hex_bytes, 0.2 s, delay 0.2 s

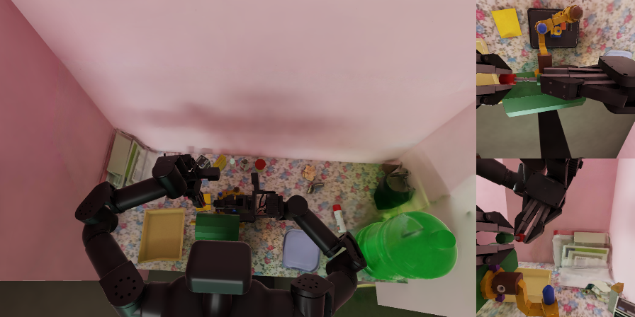R -71 1088 276, -97 23 6, 23 97 2, 17. L -147 1097 285, 25 85 -46, -14 -44 -89, 16. Camera 1399, 0 92 40, 100 -1 0

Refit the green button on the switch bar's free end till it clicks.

8087FC7CE800800800FFF7D47FF7ED8037F67FEFFF
